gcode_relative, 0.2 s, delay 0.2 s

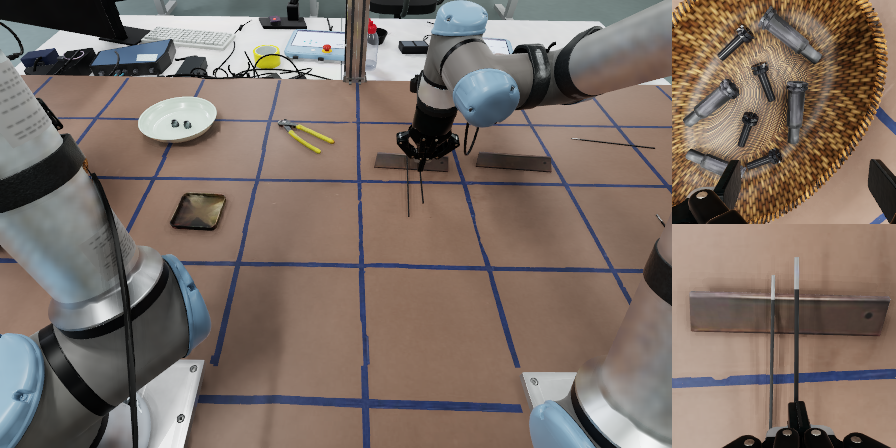R 537 -135 67, 12 0 -99, -3 -100 0, 2. L 475 654 113, 0 0 -100, 67 -74 0, 88. Camera -90 41 591, 65 1 -76, 2 -100 1

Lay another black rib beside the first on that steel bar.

T1 G91 G1 X-0.4 Y0.4 Z0.3 A0.0 B0.0 C0.0 S0.4
T2 G91 G1 X0.0 Y0.0 Z0.0 A0.0 B0.0 C0.0 S88.6
